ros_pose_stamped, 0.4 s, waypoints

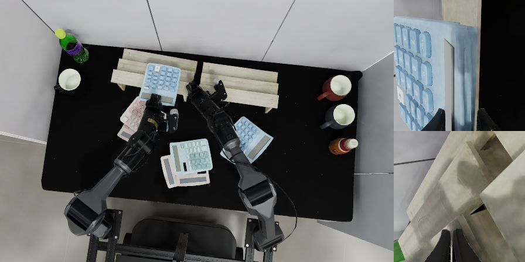R 514 10 131, 64 49 -59, -48 -35 -81, 0. L 445 117 181, 75 -7 -66, -65 9 -75, 17. Camera 192 -39 1394, 13 1 -99, 7 -100 0
right_pose: {position: {x: 0.5142, y: 0.0104, z: 0.1306}, orientation: {x: -0.798, y: 0.399, z: -0.199, w: 0.405}}
right_gripper: {position: 0.0000}
left_pose: {position: {x: 0.4452, y: 0.1170, z: 0.1815}, orientation: {x: -0.604, y: 0.682, z: -0.302, w: 0.281}}
left_gripper: {position: 0.0170}

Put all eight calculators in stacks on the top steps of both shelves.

right_pose: {position: {x: 0.5122, y: 0.0103, z: 0.1247}, orientation: {x: -0.809, y: 0.396, z: -0.188, w: 0.391}}
left_pose: {position: {x: 0.4501, y: 0.1054, z: 0.1735}, orientation: {x: -0.604, y: 0.680, z: -0.305, w: 0.284}}
left_gripper: {position: 0.0000}
